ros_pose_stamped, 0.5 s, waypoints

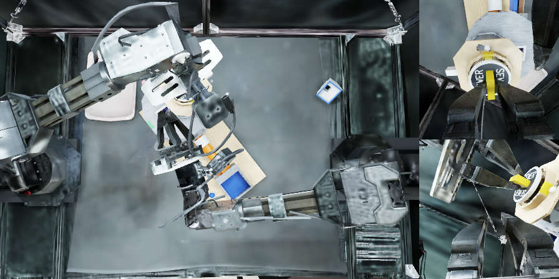R 112 84 287, 95 27 13, 24 -42 -88, 18. L 181 49 276, 1 1 -100, -59 80 0, 10. Camera 7 6 846, 10 -2 -99, 0 -100 2
right_pose: {position: {x: 0.1125, y: 0.0843, z: 0.2874}, orientation: {x: -0.605, y: 0.260, z: -0.586, w: 0.472}}
right_gripper: {position: 0.0177}
left_pose: {position: {x: 0.1810, y: 0.0494, z: 0.2762}, orientation: {x: -0.313, y: 0.950, z: 0.005, w: 0.009}}
left_gripper: {position: 0.0096}

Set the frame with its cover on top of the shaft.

right_pose: {position: {x: 0.1127, y: 0.0849, z: 0.2868}, orientation: {x: -0.605, y: 0.259, z: -0.587, w: 0.471}}
right_gripper: {position: 0.0193}
left_pose: {position: {x: 0.1812, y: 0.0489, z: 0.2636}, orientation: {x: -0.313, y: 0.950, z: 0.005, w: 0.009}}
left_gripper: {position: 0.0000}
